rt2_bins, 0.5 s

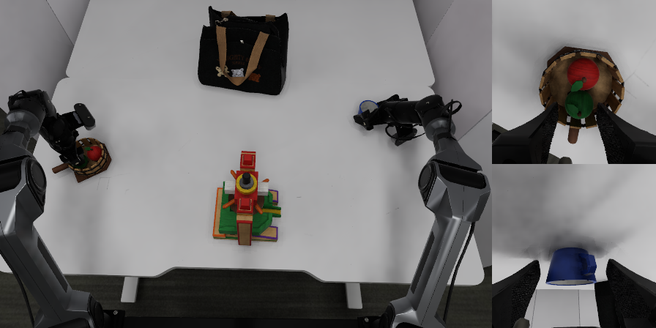R 587 -356 23, 53 35 -77, -54 84 1, 83. L 408 456 51, -1 4 -100, -79 -61 -2, 48. Camera -3 -9 848, 44 1 -90, 3 -100 0

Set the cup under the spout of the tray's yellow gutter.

0 128 128 128 128 128 128 76 129 127 142 129 125 126 135
